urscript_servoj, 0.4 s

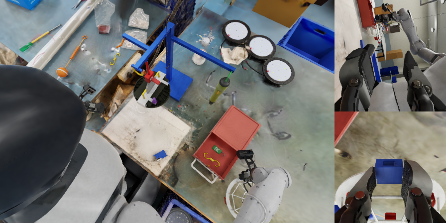R joints -35 -18 34 -67 -23 -45 73, 378 -566 77, -1 0 -100, 65 -76 -1, 33. L joints 123 -46 -92 -93 -49 -47 -64, 224 250 145, 48 -87 10, -13 4 99, 34. Camera 190 -218 992, 25 18 -95, 58 -81 0
servoj([-0.6037, -0.3203, 0.6013, -1.1714, -0.3946, -0.7844, 1.2784]) # right
rq_move(185) # right
servoj([2.1518, -0.8081, -1.6027, -1.6228, -0.8565, -0.8288, -1.1158]) # left
rq_move(184) # left

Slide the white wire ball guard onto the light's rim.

servoj([-0.5966, -0.3148, 0.6052, -1.1786, -0.3921, -0.7803, 1.2844]) # right
rq_move(255) # right
rq_move(183) # left
